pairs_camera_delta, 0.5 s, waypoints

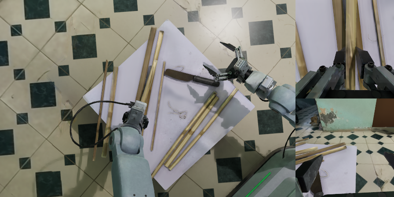R 229 -162 1274, -77 -57 30, 60 -80 2, 101. L -32 49 1353, 11 -28 95, 95 30 -2, 16. Camera 1407, 0 -4 -100

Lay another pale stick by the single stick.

L: position x=+110 y=+61 z=+1 rotation rx=+0.4 ry=+0.3 rz=+14.1 grip=-16
